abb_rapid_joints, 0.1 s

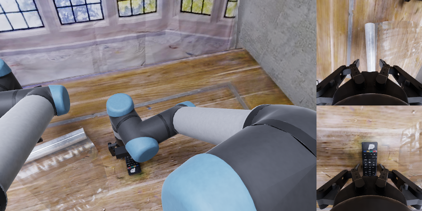R joints -166 -63 107 -135 -90 -166, 525 16 26, 0 -1 -100, 1 100 -1, 61. L joints -187 -64 91 -117 -90 75, 648 313 126, 0 0 -100, -99 -15 0, 66. Camera 110 30 793, 61 -18 -77, -29 -96 0
T_ROB_R: MoveAbsJ [-166.2,-62.6,107.3,-134.7,-90.3,-165.8], vmax, fine, tool0;
T_ROB_R: g_MoveTo 61.0;
T_ROB_L: MoveAbsJ [-186.5,-63.6,90.8,-117.2,-89.8,75.0], vmax, fine, tool0;
T_ROB_L: g_MoveTo 66.1;

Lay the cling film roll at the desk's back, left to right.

T_ROB_R: MoveAbsJ [-166.2,-63.0,106.9,-133.4,-90.3,-165.8], vmax, fine, tool0;
T_ROB_R: g_MoveTo 63.8;
T_ROB_L: MoveAbsJ [-186.5,-60.8,94.5,-123.6,-89.8,73.6], vmax, fine, tool0;
